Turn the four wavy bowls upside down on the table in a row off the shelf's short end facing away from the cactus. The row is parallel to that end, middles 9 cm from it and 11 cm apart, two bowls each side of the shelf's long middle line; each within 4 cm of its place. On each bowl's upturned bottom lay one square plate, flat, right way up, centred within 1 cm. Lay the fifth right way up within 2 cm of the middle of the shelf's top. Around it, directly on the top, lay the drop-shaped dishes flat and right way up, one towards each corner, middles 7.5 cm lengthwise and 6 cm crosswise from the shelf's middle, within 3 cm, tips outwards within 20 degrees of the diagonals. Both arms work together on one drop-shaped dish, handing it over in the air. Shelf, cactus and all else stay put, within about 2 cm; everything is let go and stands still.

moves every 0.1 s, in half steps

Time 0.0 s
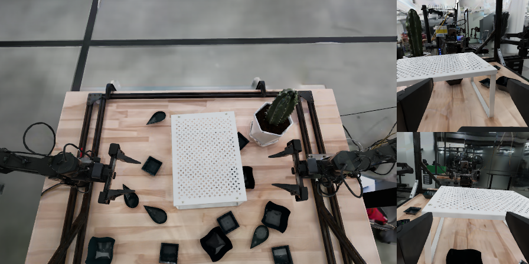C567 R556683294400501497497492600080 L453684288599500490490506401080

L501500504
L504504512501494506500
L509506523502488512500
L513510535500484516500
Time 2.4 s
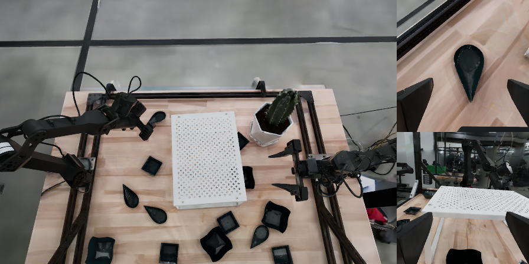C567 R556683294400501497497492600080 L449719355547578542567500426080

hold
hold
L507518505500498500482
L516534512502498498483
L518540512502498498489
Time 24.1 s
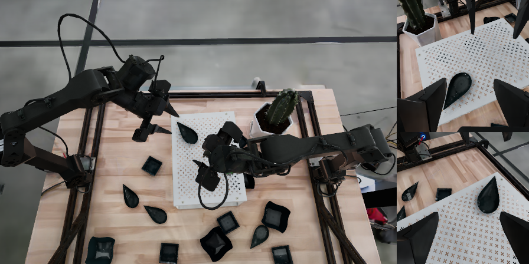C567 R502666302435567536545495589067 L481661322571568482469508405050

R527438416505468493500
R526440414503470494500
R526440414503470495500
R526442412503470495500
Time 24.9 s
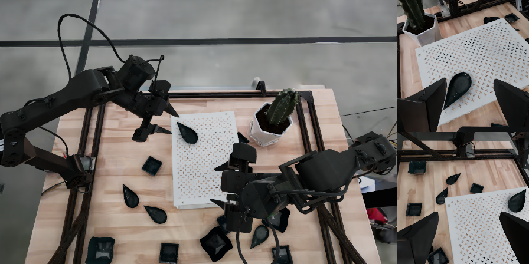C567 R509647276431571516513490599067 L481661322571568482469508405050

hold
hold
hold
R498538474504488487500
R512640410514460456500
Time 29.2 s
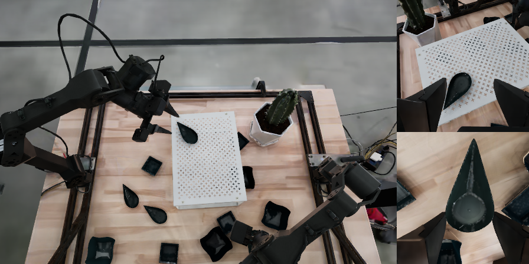C567 R548717246499599513407494536049 L481661322571568482469508405050

R476460513499460508490
R474458518499460508490
R472458520499460508490
R473456522499460510490
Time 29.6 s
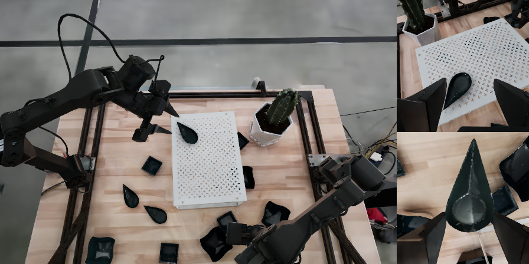C567 R542709250491599510401490509049 L481661322571568482469508405050

R473454524499462510490
R473454526499460508490
R474452528499460508490
R474452530499460508490
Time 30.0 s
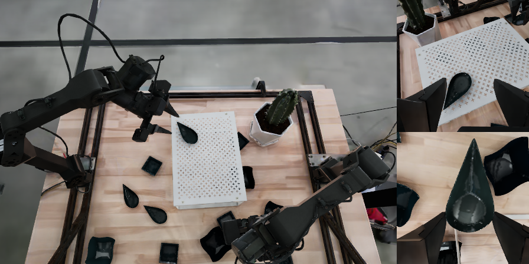C567 R537700255484599505403485482049 L481661322571568482469508405050

R474450530499462510490
R472448532499462510490
R472448534499460508490
R474448534499460508490
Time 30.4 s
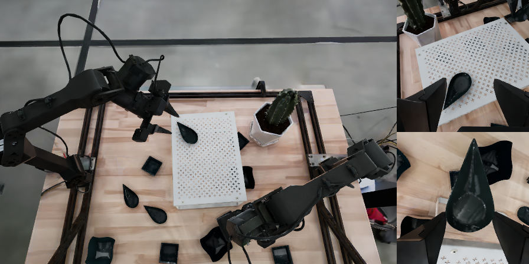C567 R531690261478598498412479457049 L481661322571568482469508405050

R472446534499460510490
R473446536499460510490
R475446536499460508490
R485468522501476504490
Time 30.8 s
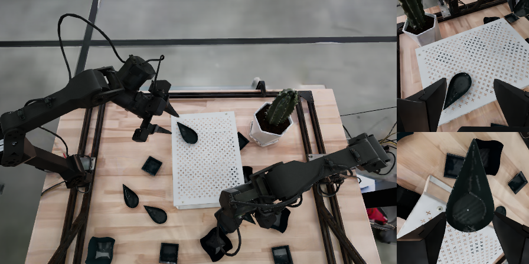C567 R526680268474596490428474436049 L481661322571568482469508405050

R495488507500494502490
hold
hold
hold
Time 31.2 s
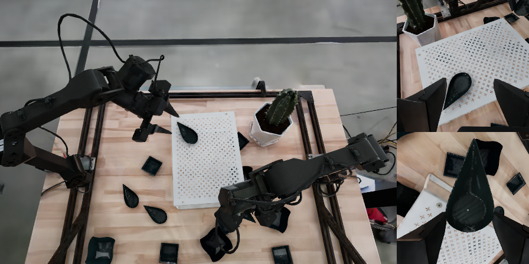C567 R526680268475596489428474435049 L481661322571568482469508405050

hold
R487506536510500497490
R467514616531504490490
R462520679546504480490
R477516659537502479490
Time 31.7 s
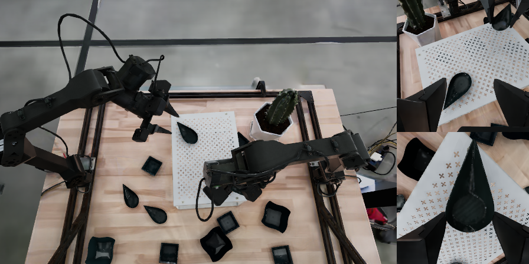C567 R520682292483598510426494433049 L481661322571568482469508405050

R492508576517500490490
R498500512
hold
hold
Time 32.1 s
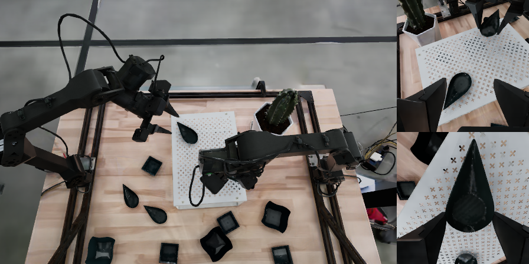C567 R520683297486598514426499432049 L481661322571568482469508405050

hold
hold
R498512498
R498524500
R498524500
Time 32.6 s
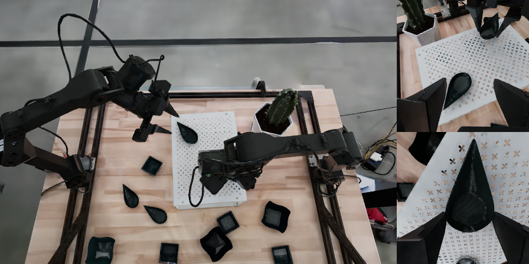C567 R519686297486598514426499432049 L481661322571568482469508405050

R498522500
R498522500
R498520500
R498514500
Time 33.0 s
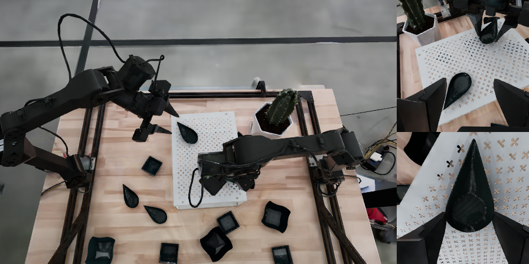C567 R519690297486598514426499432049 L481661322571568482469508405050

R500508500
R500506500
R500502500502502500514
R500502500502502500513
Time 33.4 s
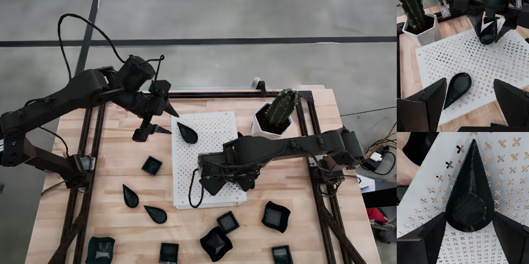C567 R519690297486598514426499433054 L481661322571568482469508405050

R498500498500500500511
R500500500
hold
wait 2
R502478498
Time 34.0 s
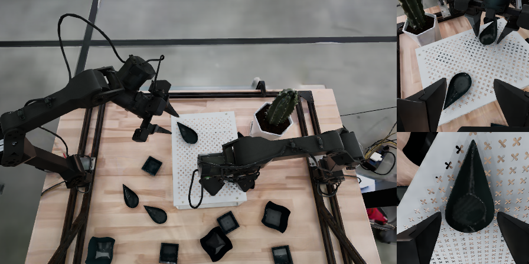C567 R519690297486598514426499433060 L481661322571568482469508405050

R504456497
R504436497489504512500
R505432495480506519500
R507422495475508524500
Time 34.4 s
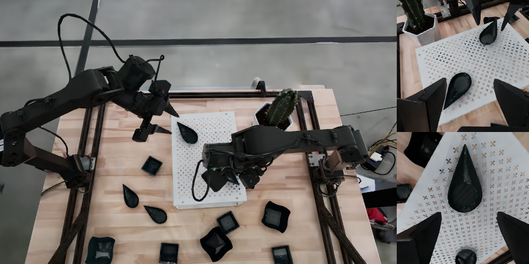C567 R520678296478597506425487436060 L481661322571569482469508405050

R509414493475506526500
R511410492475506526500
R513408494475508524500
R508444497484504514500
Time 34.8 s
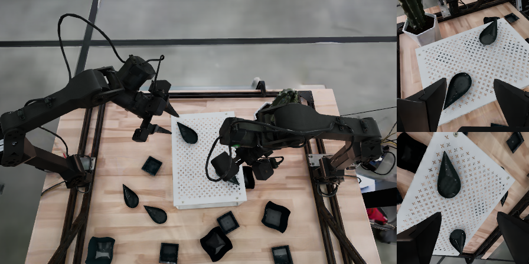C567 R522661295462592492425465444060 L481661322571569482469508405050

R504482497495502505500
hold
hold
hold
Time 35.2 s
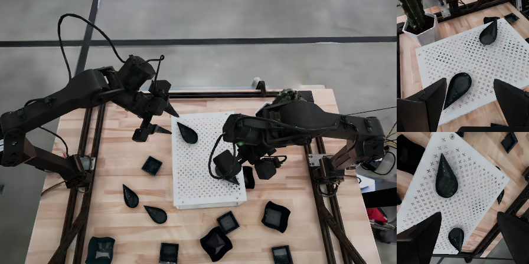C567 R522660295461592492425464444060 L481661322571569482469508405050

hold
L499502494
L502516469498500500500
L504534439494500503500
L500550413490500503500
